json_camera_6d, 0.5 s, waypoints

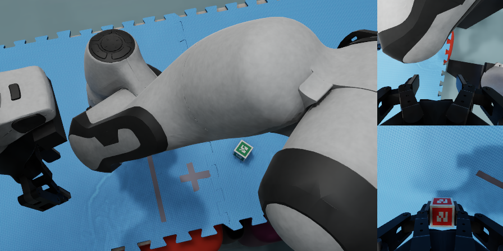R -170 15 894, -17 41 89, 64 74 -22, 31. L -191 71 576, 21 43 87, 37 79 -48, 60. Camera 925, 0 -34 -94
{"right": {"position": [-0.170, 0.015, 0.894], "rotation": [0.750, -0.535, 0.389, 0.640, 0.737, -0.220], "gripper": 0.031}, "left": {"position": [-0.191, 0.071, 0.576], "rotation": [0.905, -0.426, -0.009, 0.369, 0.793, -0.484], "gripper": 0.060}}

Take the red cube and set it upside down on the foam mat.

{"right": {"position": [-0.068, 0.025, 0.820], "rotation": [0.646, -0.220, 0.731, 0.501, 0.845, -0.187], "gripper": 0.000}, "left": {"position": [-0.117, 0.063, 0.669], "rotation": [0.593, -0.804, -0.055, 0.483, 0.409, -0.774], "gripper": 0.060}}
